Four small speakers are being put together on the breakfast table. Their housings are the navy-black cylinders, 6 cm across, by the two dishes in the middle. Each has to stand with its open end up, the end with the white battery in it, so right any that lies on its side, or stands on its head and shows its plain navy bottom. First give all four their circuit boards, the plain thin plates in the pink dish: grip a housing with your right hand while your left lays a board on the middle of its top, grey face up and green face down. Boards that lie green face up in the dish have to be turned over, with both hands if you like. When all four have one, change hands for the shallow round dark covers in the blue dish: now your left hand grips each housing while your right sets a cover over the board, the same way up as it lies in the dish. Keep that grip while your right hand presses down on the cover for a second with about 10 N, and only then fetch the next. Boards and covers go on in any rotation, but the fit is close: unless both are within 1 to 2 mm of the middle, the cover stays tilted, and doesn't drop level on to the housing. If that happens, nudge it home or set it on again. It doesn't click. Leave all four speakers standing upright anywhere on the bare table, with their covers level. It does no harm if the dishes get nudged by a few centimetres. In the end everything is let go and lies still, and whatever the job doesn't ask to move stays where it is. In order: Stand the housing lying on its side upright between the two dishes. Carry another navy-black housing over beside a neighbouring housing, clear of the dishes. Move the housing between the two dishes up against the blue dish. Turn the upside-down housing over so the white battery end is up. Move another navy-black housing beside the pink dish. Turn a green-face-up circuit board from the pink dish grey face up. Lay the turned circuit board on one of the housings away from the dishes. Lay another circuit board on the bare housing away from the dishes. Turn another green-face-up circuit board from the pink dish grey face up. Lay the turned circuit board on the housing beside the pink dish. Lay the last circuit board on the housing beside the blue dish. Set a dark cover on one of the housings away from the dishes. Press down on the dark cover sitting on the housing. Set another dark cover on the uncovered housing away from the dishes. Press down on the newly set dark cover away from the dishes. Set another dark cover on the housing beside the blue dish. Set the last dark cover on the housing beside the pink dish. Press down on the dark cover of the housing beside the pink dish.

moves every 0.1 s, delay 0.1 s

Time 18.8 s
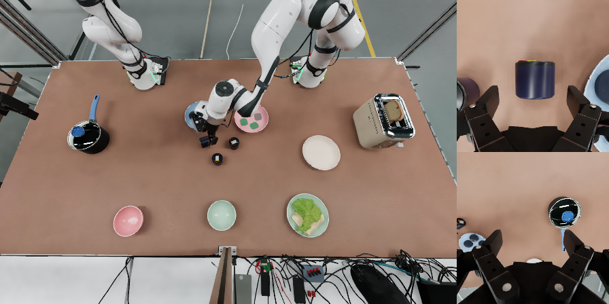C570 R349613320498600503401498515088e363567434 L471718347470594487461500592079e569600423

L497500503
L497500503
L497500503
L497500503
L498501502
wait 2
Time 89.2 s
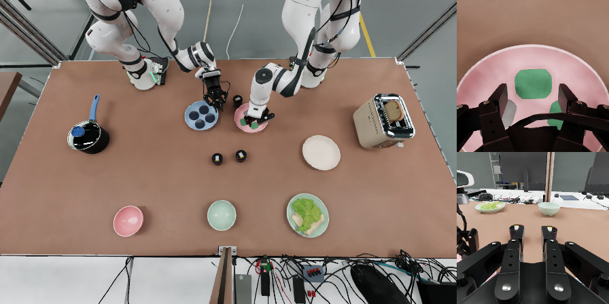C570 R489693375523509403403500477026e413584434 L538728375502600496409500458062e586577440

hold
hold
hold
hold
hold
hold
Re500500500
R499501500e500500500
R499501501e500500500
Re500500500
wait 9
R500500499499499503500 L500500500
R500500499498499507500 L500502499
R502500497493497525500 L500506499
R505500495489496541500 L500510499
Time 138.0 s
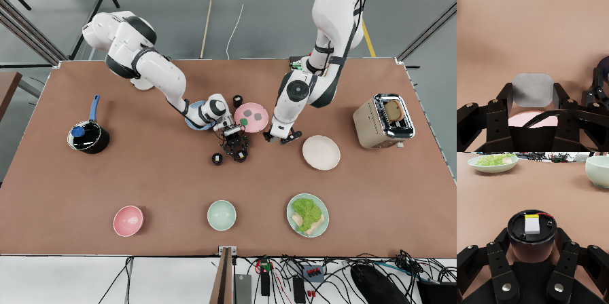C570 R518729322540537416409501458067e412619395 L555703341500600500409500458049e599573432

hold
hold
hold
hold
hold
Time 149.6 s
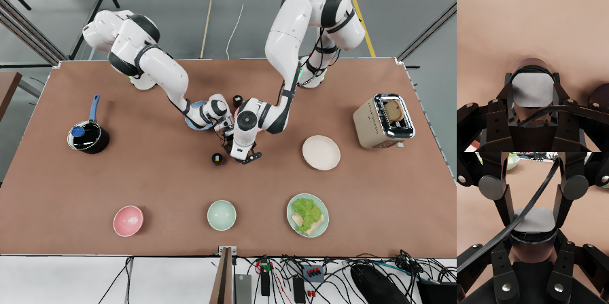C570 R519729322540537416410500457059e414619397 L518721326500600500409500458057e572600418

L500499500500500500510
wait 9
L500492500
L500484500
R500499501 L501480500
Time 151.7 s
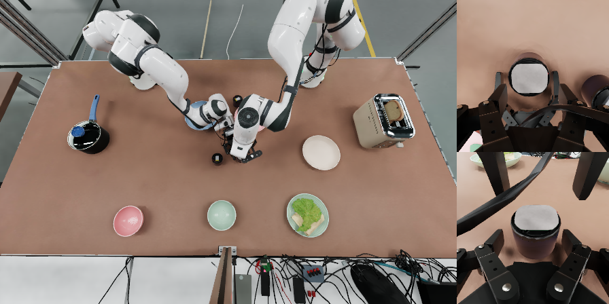C570 R519730323540539417410501456088e415619397 L516715326498600501409499457062e574598418

R498493496 L505501499
R498493496 L505501499
R498493496 L505501499
R498493496 L505501500
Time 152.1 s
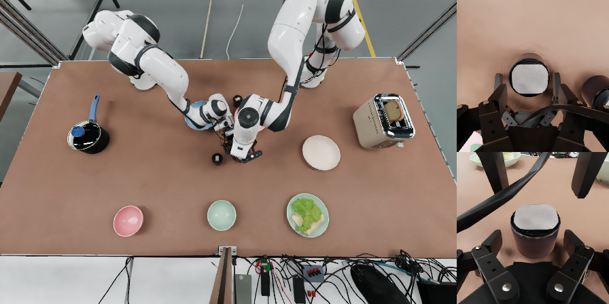C570 R519730323540539417410501457088e415619397 L517715326499600501409499458062e574598418

R498493496 L503501501
R499493496 L502501501
R499494498
R500496499
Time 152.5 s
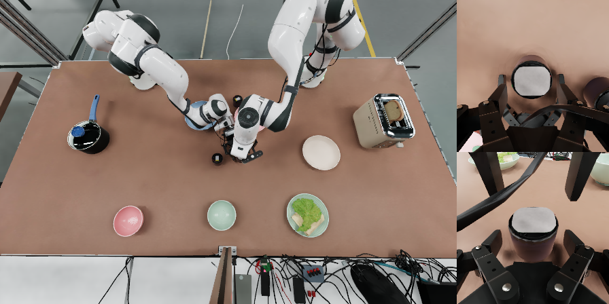C570 R519729322540538416409501458088e415619397 L518715325499600501409500458062e574598418

R500496500
R499494503
R497491505
R492479516
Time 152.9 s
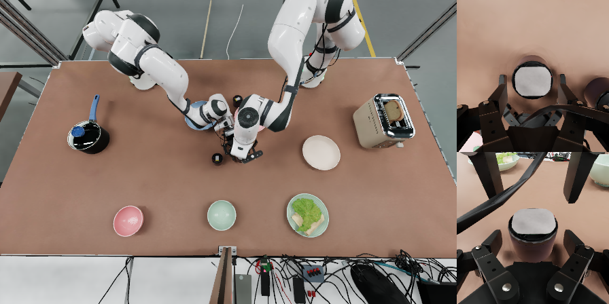C570 R519729322540537416409501458088e414617398 L518715326500600500409500458062e574598419

R487469527
R482459536
R478453540
R473459532499501501500
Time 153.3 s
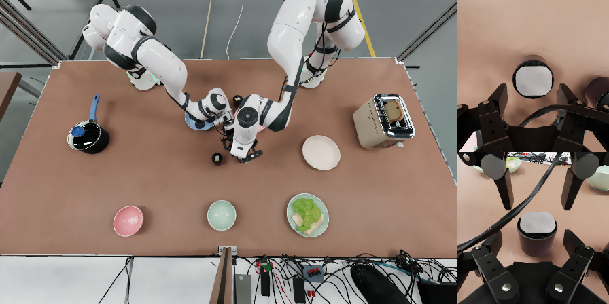C570 R518721330539538416409500458088e413610401 L518715326500600500409500458062e574598419

R469468523499502500500
R454481510500508500500
R442491501500513499500
R430497496500517499500 L499500500
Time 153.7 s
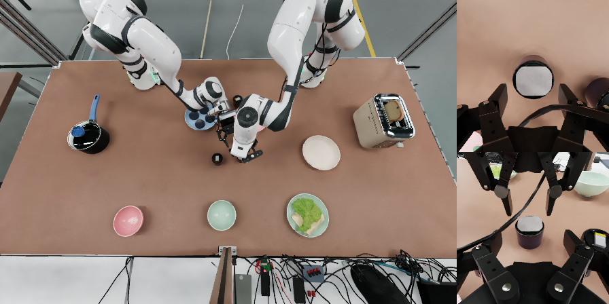C570 R507714334534537413407499463088e409599405 L518715326500600500409500458062e574598419

R425498495500519499500 L499500501
R436505497500516498500 L501500512
R450510498500512498500e487496493 L503500523
R471517500500507498500e493507488 L508499546500499500500
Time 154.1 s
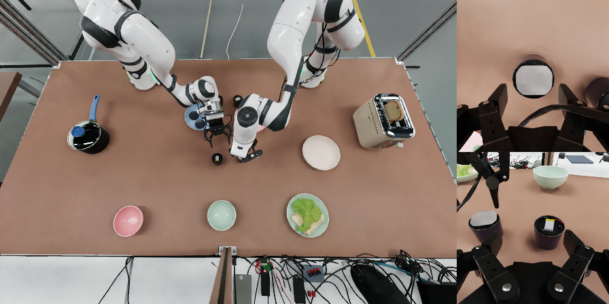C570 R487716332518537409402499480088e406596406 L518716327501600500409501458062e574596421

R486523500501504498500 L512497566501498501500
R497521501501502498500 L516495583501497501500
R504517500 L519493593501497502500
R507510499 L521492598502498502500
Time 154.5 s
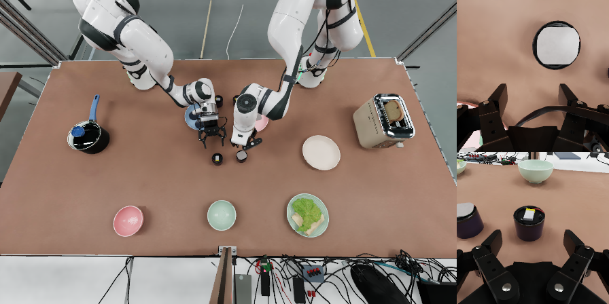C570 R481721333514538408401498484088e405597404 L520717346502600500411502455062e577588430

R510505498e496512487 L522492598502498502500
R511502497500499497500e494511487 L523493597502498502500
R511502497500499497500 L522493594501497503500
R509503496 L520498585501498503500
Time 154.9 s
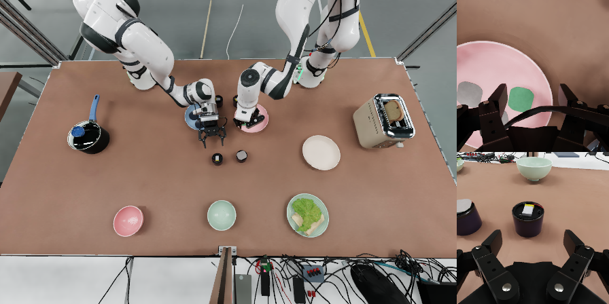C570 R481722333513538408401499486088e404598403 L525717375502600501412503453062e585578441

R509503496 L517502576501498503500
R510502496 L513511552501499503500
R511502496e494511487 L508520532501499503500
R511502497e493511486 L503523514
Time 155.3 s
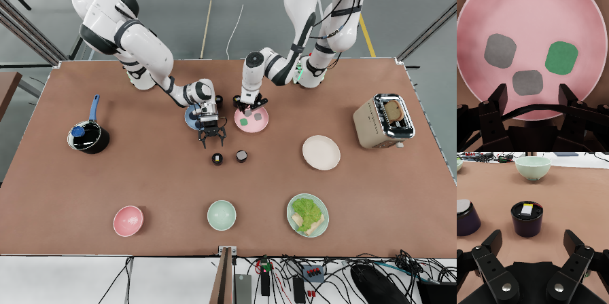C570 R481722333513538408401500486088e404599402 L530721394502600501412502453062e592573447

R510503496 L497525505501498503500
R509504496 L494521499
R509503496 L493518495
R510502497 L493512494
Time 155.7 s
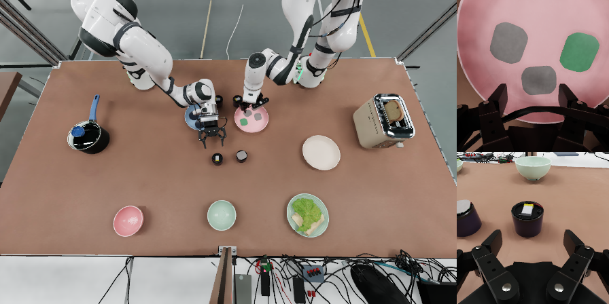C570 R481722333513538408401500486088e403600401 L531726397501600501413502450062e590573447

R510501497 L492507494
R508502497 L491504494
R506502496 L491503495
R505502497 L491503495
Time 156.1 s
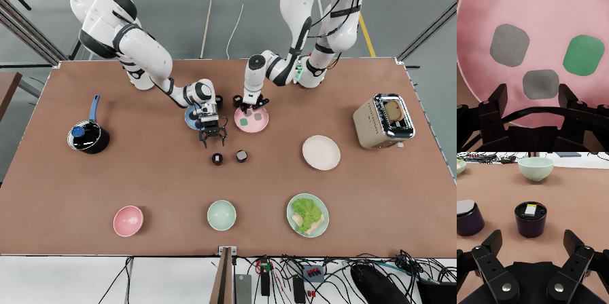C570 R482722333514537408401500485088e402600400 L532727397501600501413502450062e589574447

R505501497 L490503495
R505501497 L490503495
R504501497 L490503495
R504501497 L490503495
R504501498 L490503495
R504501498 L492503495
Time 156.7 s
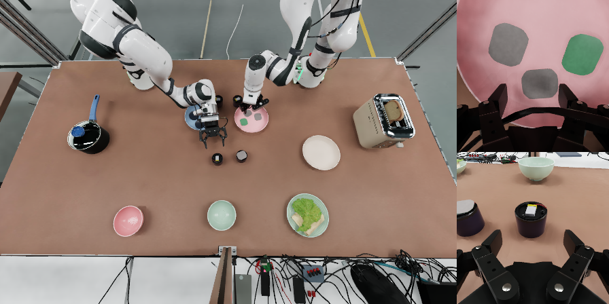C570 R482722333514537408401500485088e402600400 L531727397500600502413501450062e589574447

R504501497 L495503495
R504501497 L497503497
R504501497 L498502499
R504501497 L498501500
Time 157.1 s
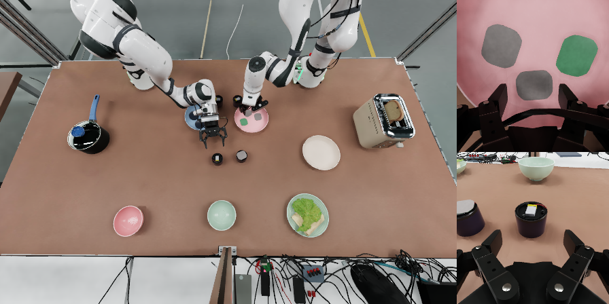C570 R482722333514537408401500485088e402600400 L530728396499600502413501451062e588575446

R504501497 L498500500
R503502498 L498500499
R502502499
R501502500
